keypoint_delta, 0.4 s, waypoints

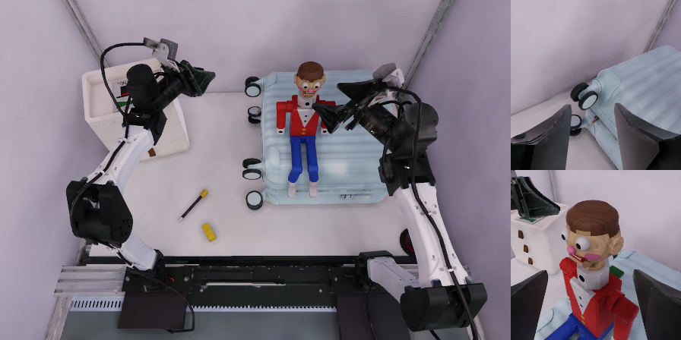R 153 522 511, -67 -20 71, 73 0 68, 84. L -165 590 681, 62 -6 78, 76 -22 -61, 40. Camera 971, -3 85 52, 100 4 0

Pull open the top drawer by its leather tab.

R500499499497499497503498503 L442539458420532567404523520
